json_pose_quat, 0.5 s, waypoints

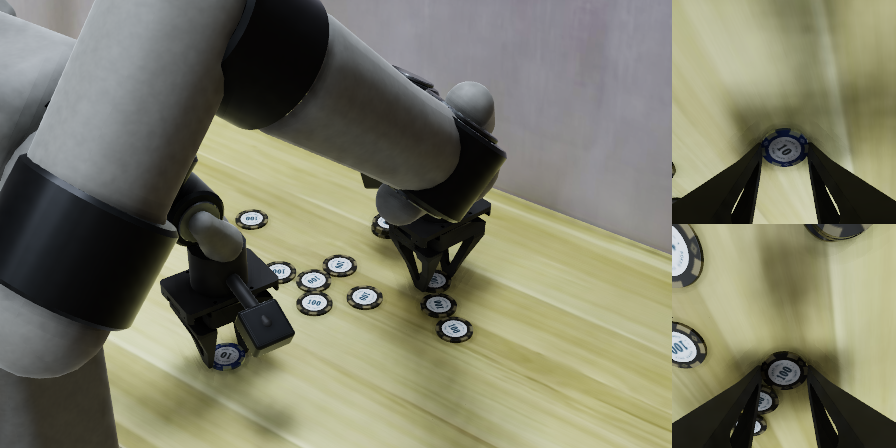R 512 -56 12, 0 0 -100, 97 -26 0, 39. L 277 50 12, 0 0 -100, -94 34 0, 39. Camera -343 -554 768, 66 49 -57, 60 -80 0
{"right": {"position": [0.512, -0.056, 0.012], "rotation": [0.001, 0.793, 0.609, 0.001], "gripper": 0.039}, "left": {"position": [0.277, 0.050, 0.012], "rotation": [0.002, -0.577, 0.817, -0.001], "gripper": 0.039}}

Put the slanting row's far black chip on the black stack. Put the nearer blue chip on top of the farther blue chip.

{"right": {"position": [0.517, -0.044, 0.040], "rotation": [-0.001, 0.779, 0.626, 0.014], "gripper": 0.033}, "left": {"position": [0.300, 0.092, 0.045], "rotation": [0.002, -0.576, 0.817, -0.001], "gripper": 0.033}}
